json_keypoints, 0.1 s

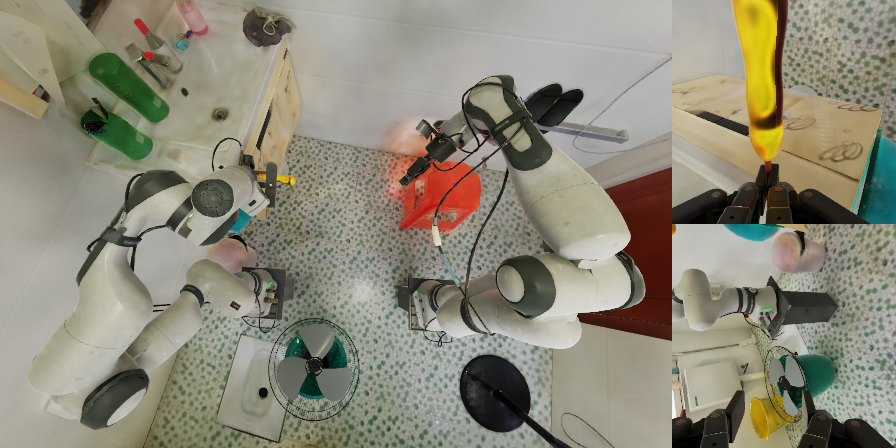R 387 -189 846, -55 62 -57, 36 -44 -82, 52. L 373 320 894, 53 22 -82, -85 13 -52, 6. Camera 66 -2 1543, 23 5 -97, 6 -100 -4
{"right": {"points": [452.9, -262.4, 913.5, 374.1, -172.8, 875.3, 400.2, -204.2, 815.8]}, "left": {"points": [308.8, 294.0, 992.1, 361.6, 321.6, 887.2, 383.5, 318.2, 900.5]}}

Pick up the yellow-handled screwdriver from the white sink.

{"right": {"points": [473.0, -228.8, 905.1, 382.9, -144.9, 882.0, 405.7, -168.8, 818.2]}, "left": {"points": [281.4, 237.1, 976.7, 347.5, 264.5, 879.9, 363.2, 262.5, 892.1]}}
